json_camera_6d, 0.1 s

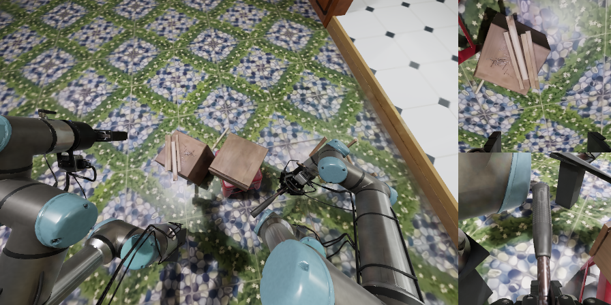R 245 183 764, -50 65 57, -61 -74 30, 15. L -390 -58 545, 0 -12 99, -100 -2 0, 87. Camera 799, -1 -36 -93
{"right": {"position": [0.245, 0.183, 0.764], "rotation": [-0.614, 0.197, -0.764, -0.608, -0.735, 0.299], "gripper": 0.015}, "left": {"position": [-0.390, -0.058, 0.545], "rotation": [-0.024, 0.992, 0.121, -1.000, -0.024, -0.001], "gripper": 0.087}}

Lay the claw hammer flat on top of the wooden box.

{"right": {"position": [0.227, 0.191, 0.712], "rotation": [-0.601, 0.211, -0.771, -0.629, -0.720, 0.293], "gripper": 0.000}, "left": {"position": [-0.390, -0.058, 0.545], "rotation": [-0.024, 0.992, 0.121, -1.000, -0.024, -0.001], "gripper": 0.087}}
